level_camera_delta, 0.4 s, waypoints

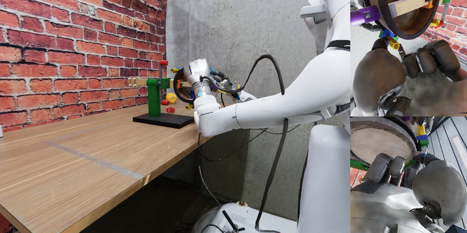R 166 -9 919, -48 -22 -85, 84 15 -52, 0, tips -52 -162 219, -56 -165 222, -30 -140 134, -6 -137 139, 10 -146 127. L 125 -2 831, 19 15 97, -56 -79 23, 23, tips -58 154 217, -56 185 217, -28 153 120, -7 157 116, 12 161 110. Camera 242, 0 22 98, 100 0 0

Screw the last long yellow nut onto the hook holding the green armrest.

R500500500500500500500t499501500i500500500m500500500 L491500488496500494515t497495501i497506501m500500500r500500500
